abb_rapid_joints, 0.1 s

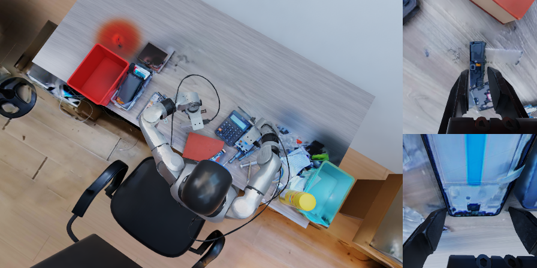R joints -92 -18 129 55 2 -34 35, 359 -85 12, 19 -5 -98, 26 97 0, 82. L joints -64 72 -76 8 1 -22 -71, 243 194 36, -14 -12 -98, -72 70 2, 22. Camera 40 35 1218, 13 8 -99, 52 -86 0
T_ROB_R: MoveAbsJ [-92.2,-17.6,128.6,54.9,2.3,-33.9,35.3], vmax, fine, tool0;
T_ROB_R: g_MoveTo 82.2;
T_ROB_L: MoveAbsJ [-64.4,71.9,-76.2,7.9,1.5,-22.4,-70.6], vmax, fine, tool0;
T_ROB_L: g_MoveTo 21.8;

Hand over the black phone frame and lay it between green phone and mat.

T_ROB_R: MoveAbsJ [-91.7,-17.5,128.9,54.7,2.0,-33.6,35.4], vmax, fine, tool0;
T_ROB_R: g_MoveTo 57.7;
T_ROB_L: MoveAbsJ [-63.9,71.7,-75.2,4.7,-2.1,-8.4,-69.8], vmax, fine, tool0;
T_ROB_L: g_MoveTo 11.8;
